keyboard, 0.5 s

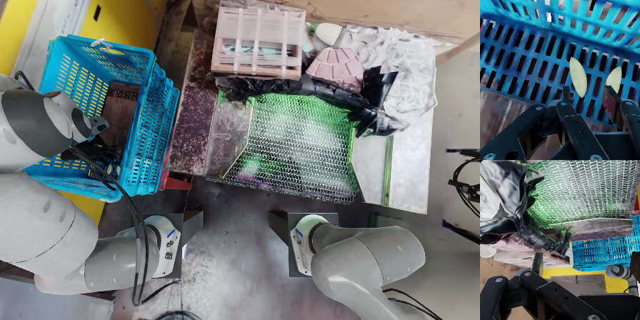R 583 558 66, -69 60 39, -49 0 -87, 88. L -542 918 121, 8 87 -49, -99 3 -10, 37. Camera 867, 2 99 15, 100 -2 0

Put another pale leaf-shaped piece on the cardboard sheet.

L> d6 f25 s17 q1
